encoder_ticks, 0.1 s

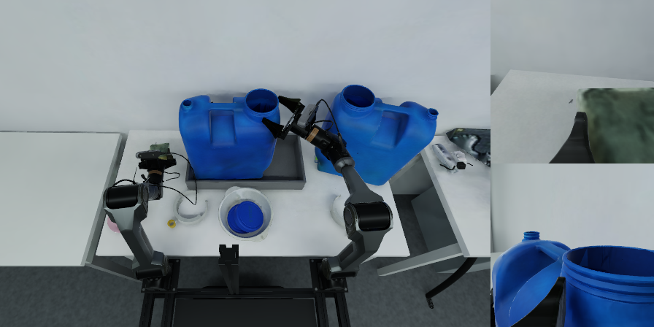R joints 4 98 -74 -64 -61 57, 434 -83 380, 50 85 18, 86 -51 2, 99. L joints 8 109 -37 1 -50 -2, 455 361 91, 95 13 -28, 14 -99 -1, 72. Camera -129 21 996, 51 -2 -86, 0 -100 2
2098,3158,1206,1323,1350,2696,99,2135,3287,1628,2062,1475,2024,72

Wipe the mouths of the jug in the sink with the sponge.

2122,3172,1190,1345,1379,2685,100,2132,3037,1694,2062,1703,2027,61
